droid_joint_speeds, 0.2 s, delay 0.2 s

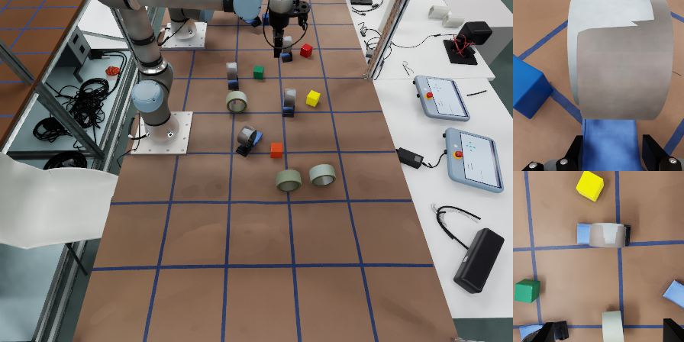R joints 89 -89 91 -92 -85 0, 506 -222 328, -2 9 -100, -2 -100 -9, 88. L joints -25 -90 -145 -50 57 117, 361 488 53, 39 -43 -82, -74 -67 0, 54. Camera 430 -1154 989, -1 50 -86, 100 0 -1

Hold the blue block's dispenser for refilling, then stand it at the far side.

[0.00, 0.00, 0.00, 0.00, 0.00, 0.00, 0.00, 0.00, 0.01, 0.00, -0.01, 0.00, 0.00, 0.85]
